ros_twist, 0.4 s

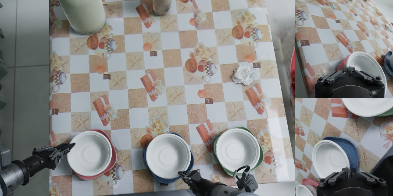R 163 -93 61, 34 40 -85, -76 -42 -50, 6. L 276 232 58, 43 -63 -64, -40 -77 49, 7. Camera 156 7 1062, 24 -2 -97, -7 -100 0

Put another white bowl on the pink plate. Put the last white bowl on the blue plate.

right_twist: {linear: {x: -0.001, y: 0.002, z: -0.027}, angular: {x: 0.00, y: 0.00, z: 0.00}}
right_gripper: {position: 0.000}
left_twist: {linear: {x: 0.000, y: -0.001, z: -0.027}, angular: {x: 0.00, y: 0.00, z: 0.00}}
left_gripper: {position: 0.000}
